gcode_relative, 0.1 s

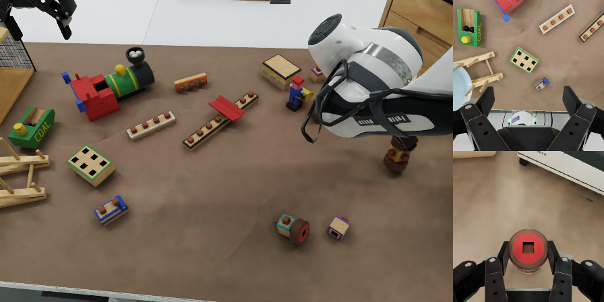R 525 -323 87, 0 -63 -78, -93 -28 23, 51. L 500 383 344, -3 -2 -100, 5 -100 2, 88. Camera -7 -2 703, 61 9 -79, 9 -100 -4

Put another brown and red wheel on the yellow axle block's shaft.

T1 G91 G1 X-0.2 Y1.6 Z0.2 A0.6 B1.6 C3.5 S10.9
